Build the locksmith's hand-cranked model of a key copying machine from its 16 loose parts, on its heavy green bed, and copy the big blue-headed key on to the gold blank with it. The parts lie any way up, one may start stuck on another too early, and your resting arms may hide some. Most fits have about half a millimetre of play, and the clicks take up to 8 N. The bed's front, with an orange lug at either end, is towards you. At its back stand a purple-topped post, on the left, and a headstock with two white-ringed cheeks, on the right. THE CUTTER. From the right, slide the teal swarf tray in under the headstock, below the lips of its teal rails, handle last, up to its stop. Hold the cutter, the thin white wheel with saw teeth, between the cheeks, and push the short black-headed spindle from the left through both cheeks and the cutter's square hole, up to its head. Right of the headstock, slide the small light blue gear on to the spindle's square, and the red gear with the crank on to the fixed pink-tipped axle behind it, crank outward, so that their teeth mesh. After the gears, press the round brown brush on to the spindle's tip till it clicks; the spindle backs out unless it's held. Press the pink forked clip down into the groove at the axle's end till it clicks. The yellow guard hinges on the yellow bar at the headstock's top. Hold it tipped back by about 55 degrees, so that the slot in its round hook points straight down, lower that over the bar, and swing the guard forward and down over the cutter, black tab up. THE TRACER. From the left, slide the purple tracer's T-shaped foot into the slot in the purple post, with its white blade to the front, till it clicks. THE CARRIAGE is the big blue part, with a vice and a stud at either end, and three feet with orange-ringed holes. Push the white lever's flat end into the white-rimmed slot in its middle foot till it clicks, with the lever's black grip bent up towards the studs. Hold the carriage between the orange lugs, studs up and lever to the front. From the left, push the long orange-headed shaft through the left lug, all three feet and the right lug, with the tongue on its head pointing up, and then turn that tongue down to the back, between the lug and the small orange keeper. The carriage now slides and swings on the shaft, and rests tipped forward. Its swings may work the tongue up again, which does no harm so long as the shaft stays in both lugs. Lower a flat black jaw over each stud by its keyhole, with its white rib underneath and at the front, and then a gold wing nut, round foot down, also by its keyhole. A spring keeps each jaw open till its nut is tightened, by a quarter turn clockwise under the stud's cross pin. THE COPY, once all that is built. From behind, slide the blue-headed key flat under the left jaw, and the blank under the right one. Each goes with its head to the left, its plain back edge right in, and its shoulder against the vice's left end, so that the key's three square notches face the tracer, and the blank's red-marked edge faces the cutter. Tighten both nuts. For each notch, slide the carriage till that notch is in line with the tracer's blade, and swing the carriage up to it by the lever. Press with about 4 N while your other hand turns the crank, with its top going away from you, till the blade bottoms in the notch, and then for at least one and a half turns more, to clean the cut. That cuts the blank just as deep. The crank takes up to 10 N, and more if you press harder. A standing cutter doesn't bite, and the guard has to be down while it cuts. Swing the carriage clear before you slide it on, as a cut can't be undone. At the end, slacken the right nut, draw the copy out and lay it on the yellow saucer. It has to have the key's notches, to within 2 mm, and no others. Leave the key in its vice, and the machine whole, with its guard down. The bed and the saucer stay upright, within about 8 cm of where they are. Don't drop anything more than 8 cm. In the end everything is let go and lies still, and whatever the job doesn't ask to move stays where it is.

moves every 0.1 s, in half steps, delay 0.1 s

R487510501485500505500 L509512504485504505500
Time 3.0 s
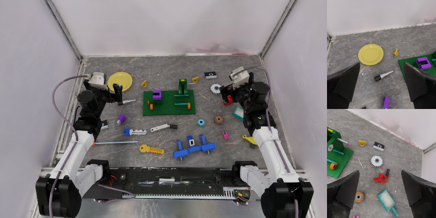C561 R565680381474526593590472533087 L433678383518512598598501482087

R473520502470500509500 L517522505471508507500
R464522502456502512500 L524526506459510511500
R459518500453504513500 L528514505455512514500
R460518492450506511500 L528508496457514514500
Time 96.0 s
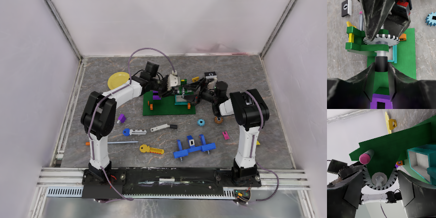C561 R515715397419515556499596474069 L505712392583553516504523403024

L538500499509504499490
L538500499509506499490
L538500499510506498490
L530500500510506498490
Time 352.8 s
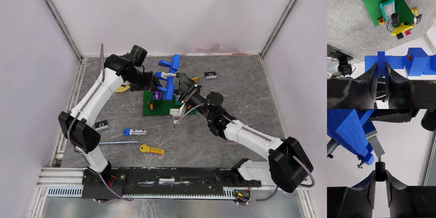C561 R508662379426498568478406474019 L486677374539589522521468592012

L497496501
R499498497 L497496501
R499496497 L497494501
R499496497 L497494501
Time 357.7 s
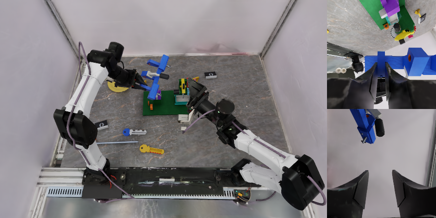C561 R516663371426496567488402482049 L467679378548587514533468589012

R506522501465506531500 L425486503509530458490
R504520500469506526500 L450486494507528462490
R503522499468506530500 L502506490504528456490
R501522498466506533500 L550522489498526449490
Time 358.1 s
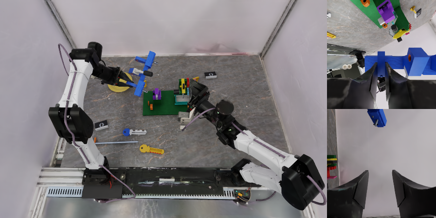C561 R517666372429497570500400496049 L453679382558580514535460585012

R501524498465506535500 L587536478490526446490
R501522498468506534500 L598548474485522448490
R501516498471506533500 L596544473484518452490
R499516497473506532500 L590538467483516454490
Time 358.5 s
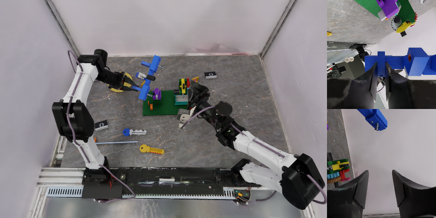C561 R517669372431498572515402511049 L462686380570571506537457582012

R499514497473506532500 L585536462478512454490
R499514497473504532500 L579536457478512456490
R499516497472506536500 L577536448473512456490
R497516497472506536500 L569528445472512458490
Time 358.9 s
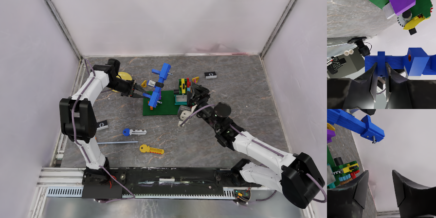C561 R517672371433498574529407523049 L473695375578562497537457582012

R495514496476504531500 L555518452475510461490
R495514496474504535500 L546510454476510464490
R496512494474506537500 L538506457479508467490
R496510494478504532500 L530502461479508472490
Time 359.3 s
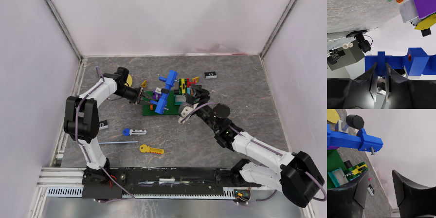C561 R517675371435497576543416533049 L480700370584554490537459584012

R494510493478504532500 L526500459479508474490
R496508494479506530500 L521496461480508474490
R495510496479506530500 L519498460478506475490
R495506496484504523500 L514498462479506478490
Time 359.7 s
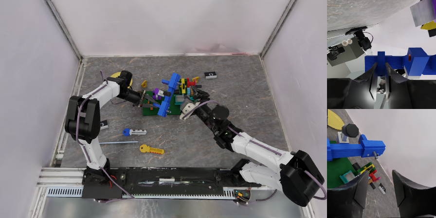C561 R517677370438497578555427540049 L484702367586550487537460584012

R495508496482504527500 L511492470481506479490
R494510493478504532500 L508488475484504480490
R494508493481504529500 L506486476484504480490
R493510491477504534500 L506488476484504482490
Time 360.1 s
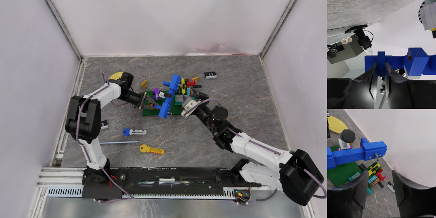C561 R516678370440496580564438545049 L485703366586548486536460584012

R493510491475506537500 L505488474484504482490
R492508492480504531500 L504488476485504485490
R495502496486504522500 L503488482487504486490
R497498497493502512500 L504486491492504488490
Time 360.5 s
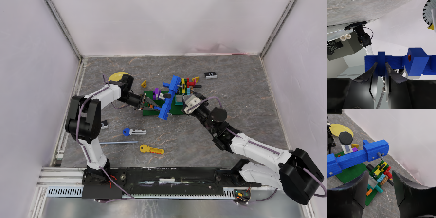C561 R516680369442496581573453550049 L485703364588545483535463586012

R497496497497502507500 L502488494495502491490
R497496497 L500492496
R497496497 L499494497
R499496497
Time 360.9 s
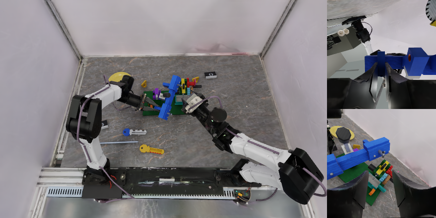C561 R515680369443496582575457550049 L485702363590540481534464587012

R500496500
hold
hold
hold
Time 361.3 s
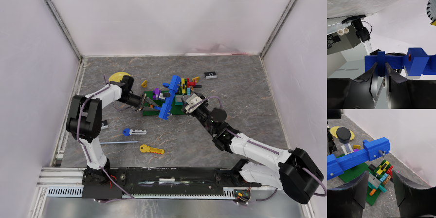C561 R515680369443496582575457550049 L485702363590540481534465587012

hold
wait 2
R497502497493502512500
R494506493485502526500
R493510491477504538500
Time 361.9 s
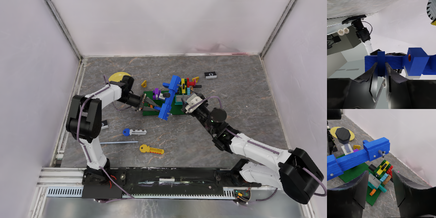C561 R515680369443496582576459550049 L485702363590540481535464587012

R493514491472506545500
R494518493469508548500
R492518492468508549500
R494520493468508549500
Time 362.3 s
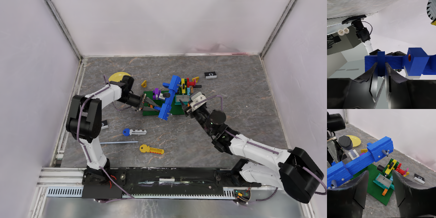C561 R514681367446494584583481552049 L485702363590540481535464587012

R494520493468508549500
R494518493467508551500
R494516493467508551500
R494516493469506552500
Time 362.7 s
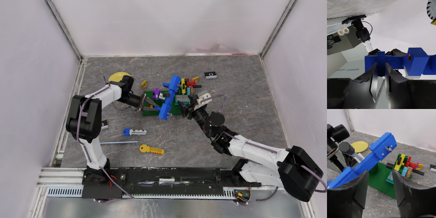C561 R512682366450494587586508550049 L485702363590540481535464587012

R494516493470506550500
R494516493470506550500
R492512492472508551500
R494510493471508553500
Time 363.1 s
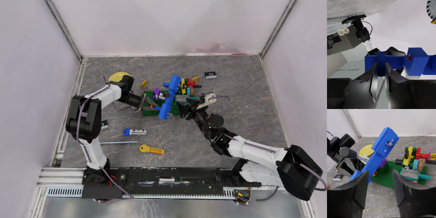C561 R511683364454494589582535545049 L485702363590540481535464586012

R496510494471508553500
R498510495474508552500
R500510496474508552500
R498510495474506552500
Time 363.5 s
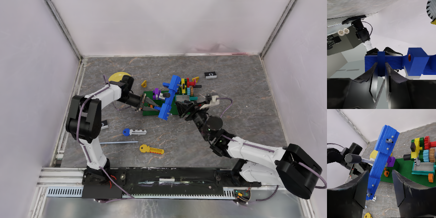C561 R510683363459493591572559537049 L485702363590540481535464586012

R500508496474508552500
R499506497475506553500
R497508497476506551500
R493516510481506540500
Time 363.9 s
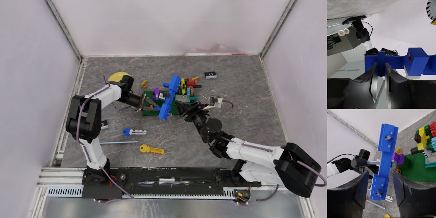C561 R509682362463493593555579527049 L485702363590540481535464586012

R489518517486506527500
R486520522490504518500
R490510519495504511500
R490498518499502508500
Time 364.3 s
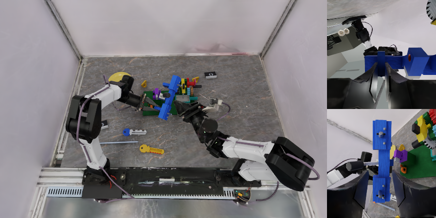C561 R507686363466496594545587520049 L485702363590540481535464586012

R489492517499502506500
R486494518
R485496520
R488498519
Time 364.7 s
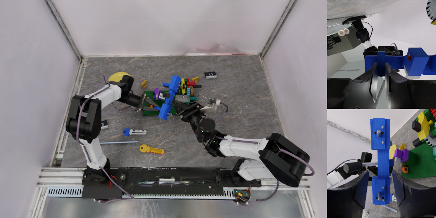C561 R505687365466496594542589519049 L485702363589540481535464586012

R491496516
R495490513
R497488512
R498490510
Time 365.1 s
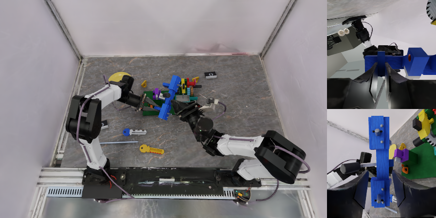C561 R504688365466497594542589518049 L485702363589540481535464586012

R498492510
R498492510
R499494508
R501498507
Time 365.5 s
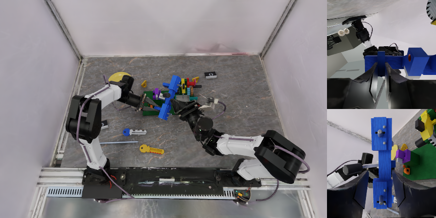C561 R504687366466495594541589519049 L485702363589540481535464586012

R503504503
R503506503
R502506501
R500506500
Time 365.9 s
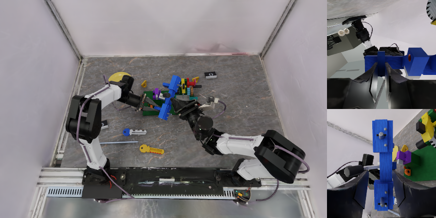C561 R504686367467495594541589519049 L485702363589540481535464586012

R500504500
R500504500
hold
hold
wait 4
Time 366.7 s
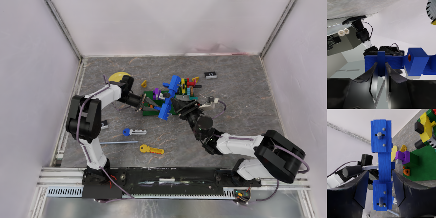C561 R504687367467496594542589519049 L485702363589540481535464586012

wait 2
R492506509
R483510519
R479512524
R480504522
R482492516507498505500
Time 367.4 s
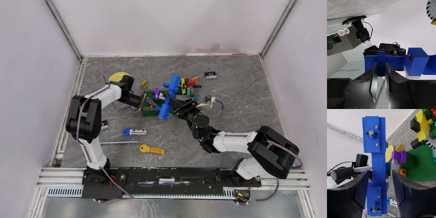C561 R503691370468500595545588516049 L485702363589540481535464586012

R484486513508498508500
R486484507508496508500
R486486507507496505500
R486486507507496505500
